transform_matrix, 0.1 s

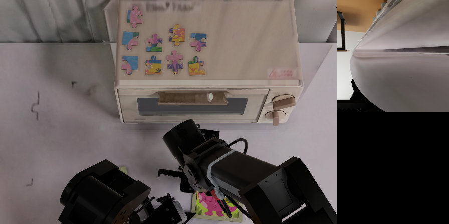R 323 -75 33, 15 -4 -99, 19 98 -1, 6. L 262 -49 12, 40 -84 -37, 90 43 1, 0. Camera 7 3 1112, 41 -1 -91, -3 -100 0
right matrix: -0.970 0.187 0.154 0.323 0.184 0.982 -0.037 -0.075 -0.158 -0.008 -0.987 0.033; gripper: 0.006
left matrix: -0.152 0.904 0.399 0.262 0.338 0.427 -0.839 -0.049 -0.929 0.007 -0.371 0.012; gripper: 0.000

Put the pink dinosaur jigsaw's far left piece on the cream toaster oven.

right matrix: -0.970 0.179 0.163 0.324 0.176 0.984 -0.036 -0.076 -0.167 -0.007 -0.986 0.074; gripper: 0.000
left matrix: -0.171 0.901 0.399 0.260 0.354 0.435 -0.828 -0.046 -0.919 0.000 -0.394 0.006
